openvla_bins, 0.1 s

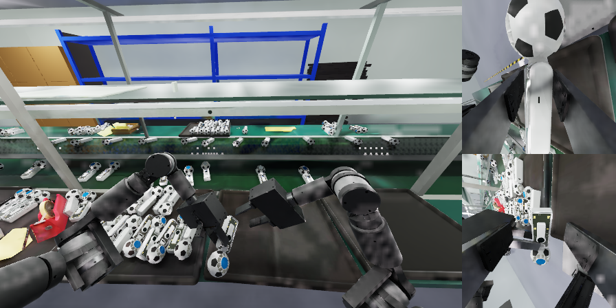R 50 208 496, -73 50 47, 66 68 31, 65. L -32 278 483, 54 84 11, -70 37 61, 30. Base. Camera 637, -2 -87 -49

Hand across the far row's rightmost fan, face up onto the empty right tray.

124 132 131 128 128 128 191 128 128 128 128 128 128 0 128 128 128
